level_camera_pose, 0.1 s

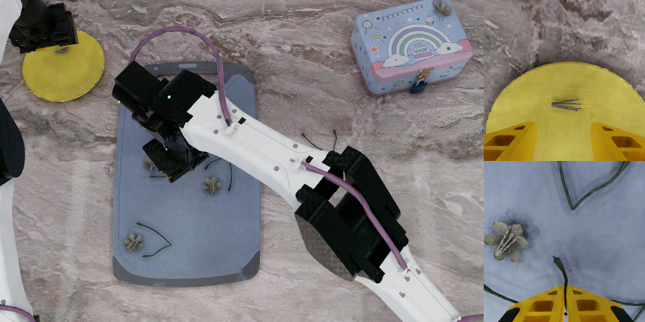R -112 834 325, -11 99 9, 78 3 62, 1. L -349 824 548, -5 97 22, 98 0 20, 38. Camera 871, -2 93 36, 100 2 0
R472708331489599509578503562001 L413706387495597522598500520038

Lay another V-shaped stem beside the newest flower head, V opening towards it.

R472712331488599510578503562000 L413706387495597522598500520039
